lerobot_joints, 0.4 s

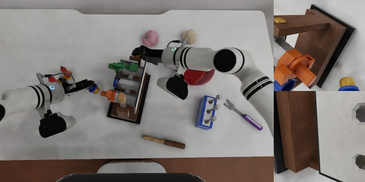R joints 41 106 -115 -54 82 40 206, 462 -22 115, 37 62 -69, 17 69 70, 20. L joints -14 -91 120 93 -59 -45 137, 359 140 100, 40 -47 -79, -17 81 -57, 17. Camera 149 3 782, 27 -3 -96, -1 -100 3
{"right_j1.pos": 40.9, "right_j2.pos": 105.8, "right_j3.pos": -114.6, "right_j4.pos": -54.2, "right_j5.pos": 81.5, "right_j6.pos": 40.5, "right_j7.pos": 206.1, "right_grip.pos": 34, "left_j1.pos": -13.9, "left_j2.pos": -91.1, "left_j3.pos": 120.2, "left_j4.pos": 92.7, "left_j5.pos": -58.6, "left_j6.pos": -44.6, "left_j7.pos": 136.9, "left_grip.pos": 29}

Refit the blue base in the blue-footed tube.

{"right_j1.pos": 40.9, "right_j2.pos": 105.9, "right_j3.pos": -114.7, "right_j4.pos": -54.2, "right_j5.pos": 81.7, "right_j6.pos": 40.8, "right_j7.pos": 206.1, "right_grip.pos": 0, "left_j1.pos": -29.5, "left_j2.pos": -90.2, "left_j3.pos": 111.9, "left_j4.pos": 63.4, "left_j5.pos": -96.9, "left_j6.pos": -61.6, "left_j7.pos": 132.1, "left_grip.pos": 0}
